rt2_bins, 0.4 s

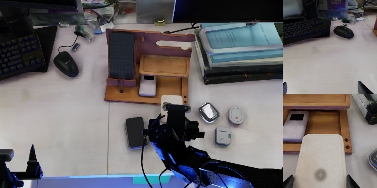R 346 -119 64, 87 -7 -49, -8 -100 -1, 66. L 239 305 123, 97 1 -25, -1 -100 -5, 88. Camera -14 -13 854, 49 -2 -87, -3 -100 1

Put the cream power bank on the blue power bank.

0 75 126 126 126 127 140 122 128 128 128 128 128 128 0
